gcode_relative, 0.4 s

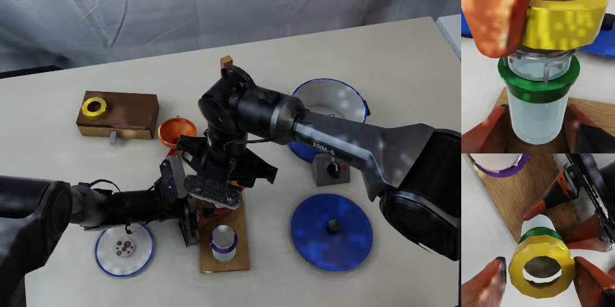R 315 -20 111, 3 3 -100, 54 84 4, 49. L 318 -8 25, 5 -94 -34, -100 -6 0, 41. Camera -9 39 743, 50 -11 -86, -21 -98 0

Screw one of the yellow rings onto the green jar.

T1 G91 G1 X0.0 Y-0.1 Z-6.2 A0.0 B0.0 C0.0 S37.8
T2 G91 G1 X0.0 Y0.0 Z0.0 A0.0 B0.0 C0.0 S31.8
